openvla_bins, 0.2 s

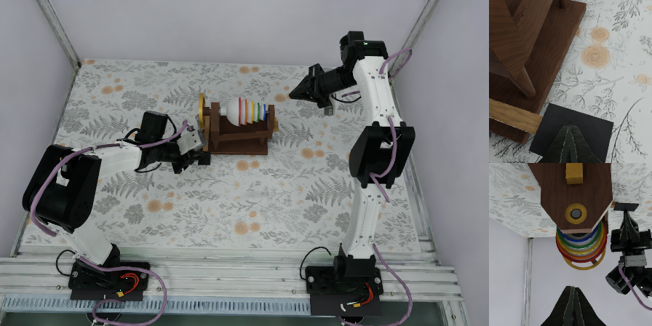R 133 -184 949, -81 21 55, -11 87 -49, 0. L -126 -21 1024, 72 7 69, 34 83 -44, 0. Camera 956, 3 -49 -87

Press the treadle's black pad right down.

128 128 128 128 128 128 0 128 130 131 128 128 128 0
